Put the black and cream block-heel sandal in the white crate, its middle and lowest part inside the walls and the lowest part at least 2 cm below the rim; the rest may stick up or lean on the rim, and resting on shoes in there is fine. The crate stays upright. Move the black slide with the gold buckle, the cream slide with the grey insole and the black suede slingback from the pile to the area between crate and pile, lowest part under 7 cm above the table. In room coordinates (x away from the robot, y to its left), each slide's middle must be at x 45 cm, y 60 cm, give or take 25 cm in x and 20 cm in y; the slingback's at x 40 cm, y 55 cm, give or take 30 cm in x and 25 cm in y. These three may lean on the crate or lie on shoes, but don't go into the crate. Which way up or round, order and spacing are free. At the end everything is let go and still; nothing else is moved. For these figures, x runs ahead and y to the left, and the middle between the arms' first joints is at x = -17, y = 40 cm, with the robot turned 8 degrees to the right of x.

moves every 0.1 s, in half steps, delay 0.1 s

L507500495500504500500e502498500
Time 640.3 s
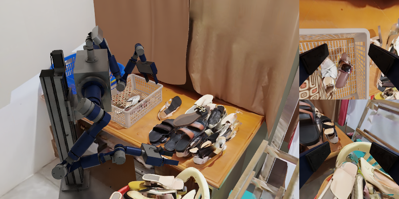C535 R537796524593535513523473407086e398780490 L506795722532595505574478437086e451781697

L530496478502516500500e512494502
L553494458504530501500e522486503
L570492436504544501500e530480503
L579494417506554503500e538474504
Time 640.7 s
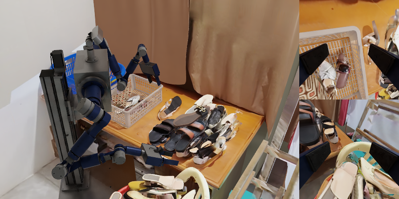C535 R537796524593535513523473407086e398780490 L515795714531595500560481422086e455779698

L580496399507562505500e542468506
L574498388507568505500e545464507
L562504384507568507500e548458505
L548512386508566511500e548454505
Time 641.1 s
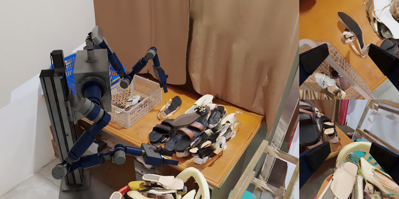C535 R537796524593535513523473407086e398780490 L529796693525597492521487403086e462773699

L530518393510564516500e548450503
L516524407507560517500e546450503
L506528424507552517500e540450504
L497528443507542517500e536452503
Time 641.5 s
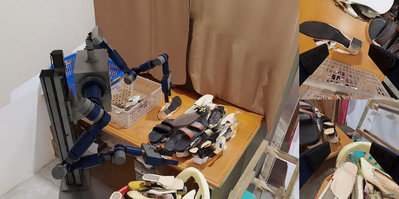C535 R537796524593535513523473407086e398780490 L534801672508599491475493403086e472763700

L492528462507536517500e530456503
L489524476506528515500e526460502
L492518487504518513500e520468501
L495512493505512509500e514474498
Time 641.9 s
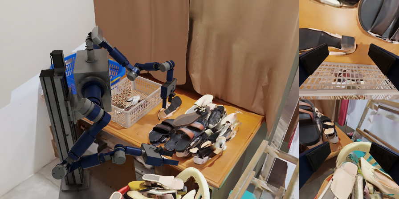C535 R537796524593535513523473407086e398780490 L531808664494600496452493412086e478755700

L497506493501508504500e508486499
L501500496e504494501
hold
L503498496
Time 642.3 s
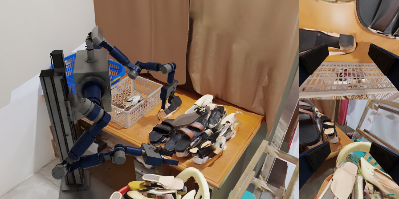C535 R537796524593535513523473407086e398780490 L530809664490599498448493415086e480752700

hold
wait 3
L502512500500498500487
L504524501500498500487
L502526498500498500495
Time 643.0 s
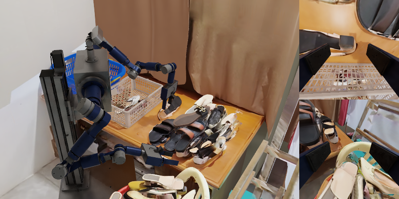C535 R537796524593535513523473407086e398780490 L531811664490599497449493414075e479752700

L502528500
L502522500
L500522498
L500526500
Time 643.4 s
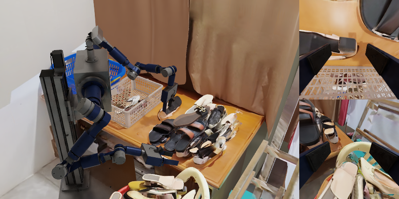C535 R537796524593535513523473407086e398780490 L532816664490599497450493414074e479753700

L500528500
L500522500
L498522500
L498526500
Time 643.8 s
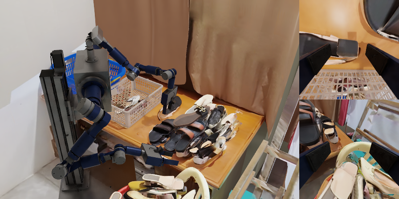C535 R537796524593535513523473407086e398780490 L532821664490599497450493414074e478755700

L498520500
L498516500
L498516498
L500510500500500500460
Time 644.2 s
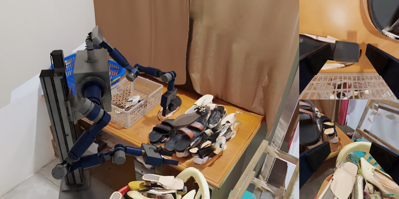C535 R537796524593535513523473407086e398780490 L531826664490599497450493414074e477756700

L500502500500500500460
L500500498500500500460
L502500500502500500460
L500500502502498500460
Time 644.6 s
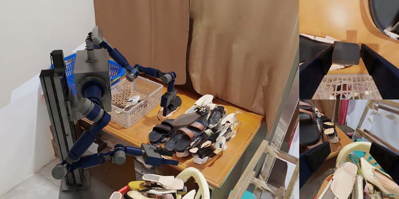C535 R537796524593535513523473407086e398780490 L531826663490599497450493414050e477757699

L500488500
L500476500
L500480500
L500480500
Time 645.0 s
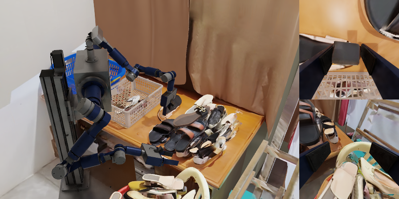C535 R537796524593535513523473407086e398780490 L531823663490599498450493414050e477756699

L500476500
L502476500
L502474500
L500472500
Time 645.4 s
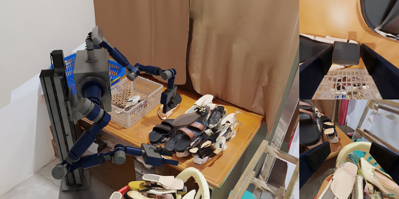C535 R537796524593535513523473407086e398780490 L531818663490599498450493414050e478754699

L500472500
L500482500
L502492500
hold
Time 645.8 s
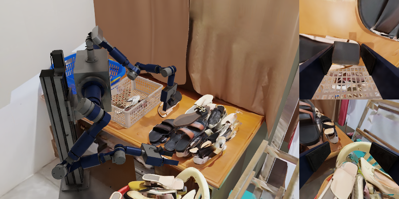C535 R537796524593535513523473407086e398780490 L531814663490599498450493414050e479753700

hold
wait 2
L498492498e501498504
L495470491496496499490e504492511
L490442484494492497490e509482520
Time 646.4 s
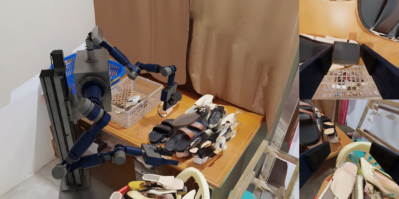C535 R537796524593535513523473407086e398780490 L531812663490599497451493413050e479752700

L480422483496490497490e514472528
L466408485496492499490e515462533
L451402492500492500490e517458537
L437404503504494501490e514454539
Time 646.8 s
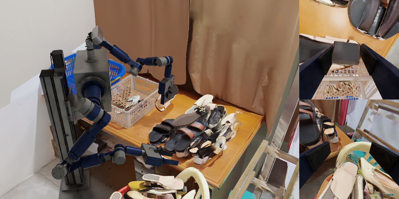C535 R537796524593535513523473407086e398780490 L524795659492599493457490410050e482746706

L427414513508498501490e512452538
L421426524512500502490e510452538
L424438533514500502490e507456533
L434452536514500500490e504464529
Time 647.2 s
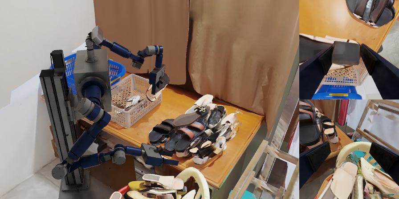C535 R537796524593535513523473407086e398780490 L506775664490600501460497409050e485735715

L450466533512500500490e503472523
L472480522508500499490e500484512
L491494509e499494504
hold
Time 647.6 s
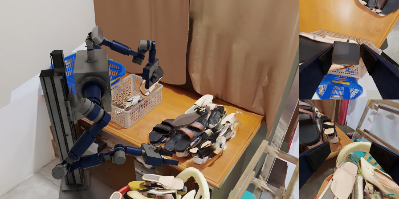C535 R537796524593535513523473407086e398780490 L499771668491599507460503409050e485731718

hold
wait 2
L489510504e497512504
L459534520506498501490e486542510
L426560535510494502490e473572516
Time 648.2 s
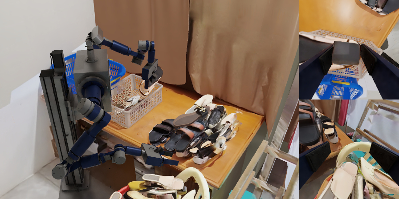C535 R537796524593535513523473407086e398780490 L497772670491599509460504408050e484734719

L405570542508492501490e462590523
L398564543506492501490e454592521
L411548537504494501490e457576516
L442530522e470548510
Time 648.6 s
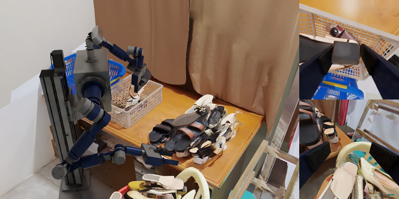C535 R537796524593535513523473407086e398780490 L475786679490599514466510406050e476751723

L476512509e487518504
L496502501
hold
hold
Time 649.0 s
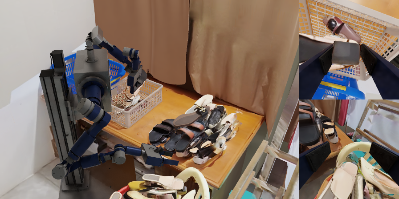C535 R537796524593535513523473407086e398780490 L472788680490598514466510406050e473755724

hold
L500512500
L500524502
L500528502
L500528500e477536490
L498520500e480534485
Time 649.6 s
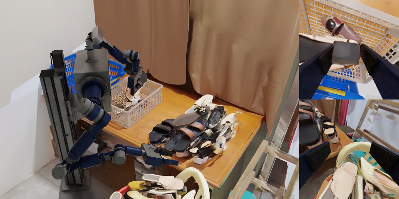C535 R537796524593535513523473407086e398780490 L472792681490598514467510406050e471758725

L496520497
L500526500
L500528500
L500528500e477530492
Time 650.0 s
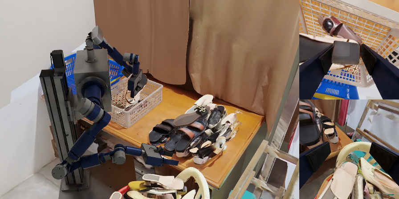C535 R537796524593535513523473407086e398780490 L472797680490599514467510406050e468764724

L500520500e478532486
L498520500
L500526500
L500528498
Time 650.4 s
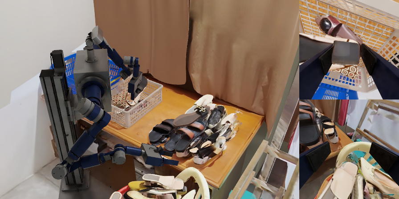C535 R537796524593535513523473407086e398780490 L473802680490599514467510406050e463768723

L500526502e473528492
L498518500e474530484
L496520497
L500526500
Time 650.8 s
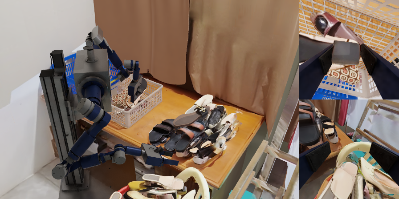C535 R537796524593535513523473407086e398780490 L472808680490599514467510406050e459773723

L500524500
L500520502e474526486
L500518500e471530479
L496518497
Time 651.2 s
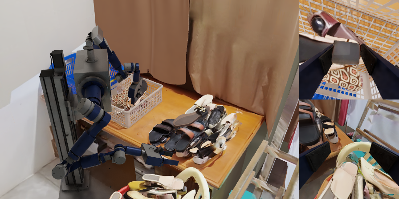C535 R537796524593535513523473407086e398780490 L472812681490598515466510406050e456776723

L498516500
L500516500
L500518500e476520486
L500510500500500498524e480520485
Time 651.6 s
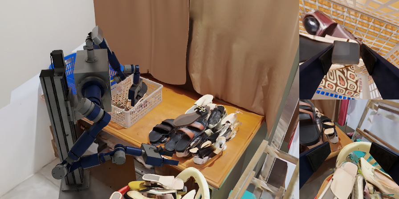C535 R537796524593535513523473407086e398780490 L473816681490598514467510406050e453778722

L498502498500498500524
L500500500500500500514
hold
hold
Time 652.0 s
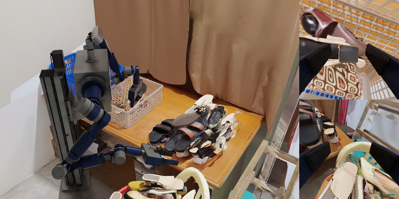C535 R537796524593535513523473407086e398780490 L472817681490598514467510406073e451780720

hold
L500488500
L500476500
L500472500
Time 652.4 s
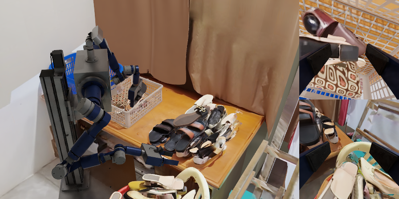C535 R537796524593535513523473407086e398780490 L472815681490598515467511406073e451780720

L500472500
L500478498
L500478498
L500474500500502500500
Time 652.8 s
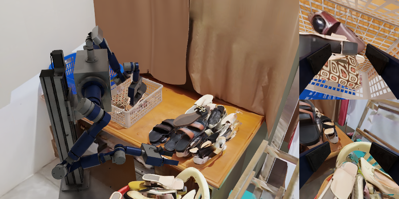C535 R537796524593535513523473407086e398780490 L472810681490598515467511406073e454779717

L500472500500504500500
L500472498
L500482498500502500500e521482509
L500482500500514500500e527474522
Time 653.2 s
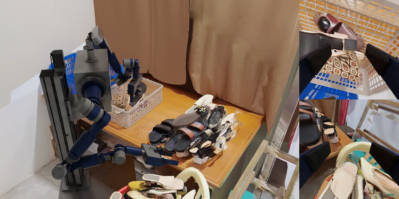C535 R537796524593535513523473407086e398780490 L472804681491598515465510407073e457777714

L501474504500526500500
L502476500500524500500
L502478500500524500500
L502474500500528500500e531464519
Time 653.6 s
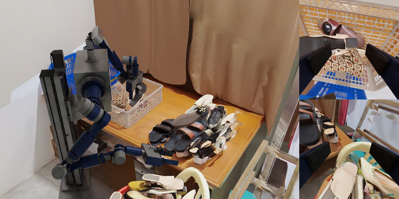C535 R537796524593535513523473407086e398780490 L472799681493598516451511413073e462772716

L502476500500524500500e533460523
L502488502500510498500
hold
hold
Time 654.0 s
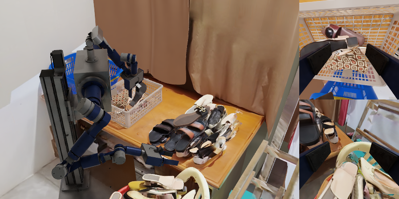C535 R537796524593535513523473407086e398780490 L473795681496599516440511421073e466767718

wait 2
L503500496e500500498
L513500484494500499500e503498494
L526498465488502498500e506498489
L542496450484502498500e509494481
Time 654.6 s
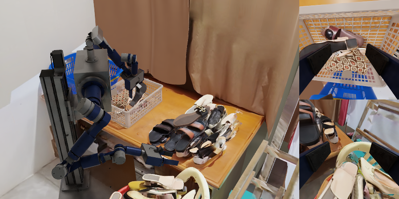C535 R537796524593535513523473407086e398780490 L474796679496599514439509421073e467767717

L556492438481502495500e512492476
L569486430479502493500e515492470
L585482422475502490500e515490466
L600476418472504486500e516488464
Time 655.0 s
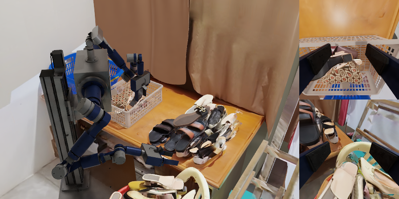C535 R537796524593535513523473407086e398780490 L490793662501600496438498422073e470765710

L611468420472506484500e516486460
L621462423472506482500e517484456
L628456431475508478500e515482454
L630454441478508474500e513482453
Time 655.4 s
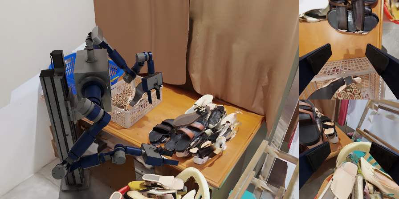C535 R537796524593535513523473407086e398780490 L513787647512597478433491426073e472763703

L629454449480508473500e511482453
L628456457484510471500e512478451
L621460466488510472500e510478451
L611468474492510474500e507476453
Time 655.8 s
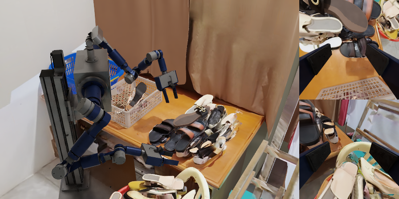C535 R537796524593535513523473407086e398780490 L541778637530588463426497433073e475758693

L602474481498510475500e507476455
L590480483500512476500e505478456
L575488485501512478500e502480460
L563494485505510481500e501480464
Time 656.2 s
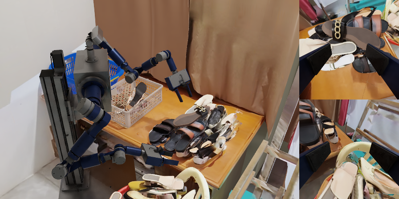C535 R537796524593535513523473407086e398780490 L565773633543580458420512441073e476753682

L551496485505510483500e501482468
L539498486504510486500e500484474
L530502488505510491500e499486478
L522502491505506493500e498490484
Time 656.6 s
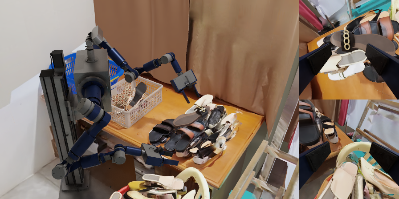C535 R537796524593535513523473407086e398780490 L573773631548577458418522447073e476750677

L511500494503502494500e497498491
L503500496e498500498
hold
hold
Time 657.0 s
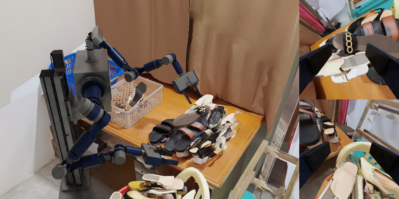C535 R537796524593535513523473407086e398780490 L576773630550576458418526449073e476748675

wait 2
L507510497500500502500
L511520494499502504500
L513520492
L515520492499500504500
L509512495
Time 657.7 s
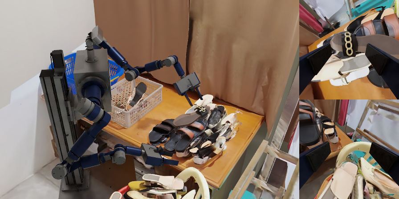C535 R537796524593535513523473407086e398780490 L578778627547577458417523450073e477747675

L509510495
L511518492
L514520490
L509510493
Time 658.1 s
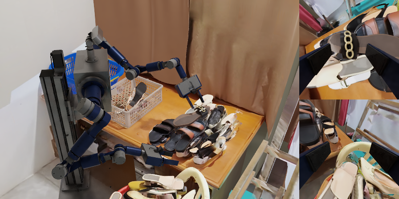C535 R537796524593535513523473407086e398780490 L580781626547578458417523450073e478744675

L507510493
L510518489
L510516489
L509512491
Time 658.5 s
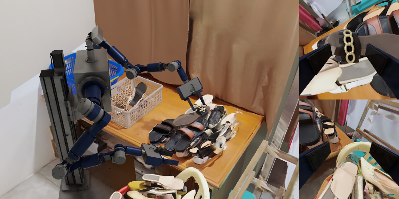C535 R537796524593535513523473407086e398780490 L582785625547578458417523450073e479743675

L505506497500500500460
L502500500500500500460
L500500500500500500460
L500500500500500500460
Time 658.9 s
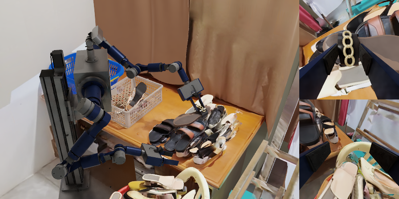C535 R537796524593535513523473407086e398780490 L583785624547578458417523450042e479742675

L500500500500500500460
L500500500500500500460
L500490500
L500476500
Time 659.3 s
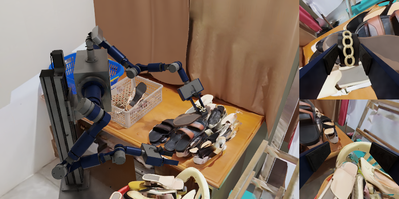C535 R537796524593535513523473407086e398780490 L583785624546578458416523450042e480741675

L500476500
L500476500
L500474500
L500472498
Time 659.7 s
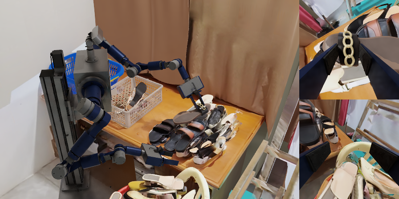C535 R537796524593535513523473407086e398780490 L583780625546578458416523450042e480739675

L500482498
L502482500
L500476500
L500472500
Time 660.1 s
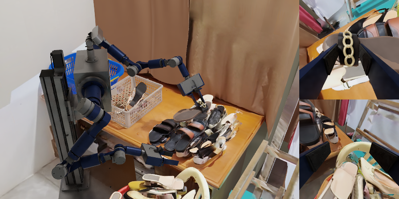C535 R537796524593535513523473407086e398780490 L583776624546578458416523450042e481737675

L500476500
L502488500
L502496500
L500500498
